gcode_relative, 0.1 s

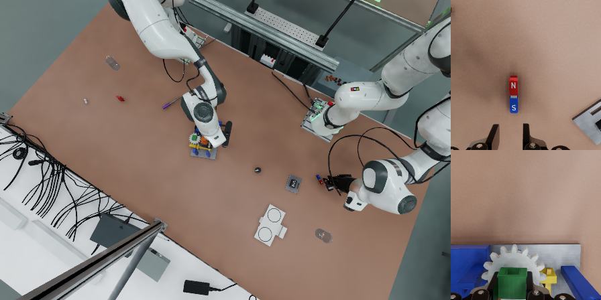R 434 25 92, 0 3 -100, 94 34 1, 29. L 306 652 84, -14 -21 -97, 82 -57 0, 27. Camera 594 201 971, -16 -10 -98, -51 86 -1

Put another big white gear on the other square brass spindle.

T1 G91 G1 X0.3 Y-0.2 Z-1.6 A0.0 B0.0 C0.0 S0.0
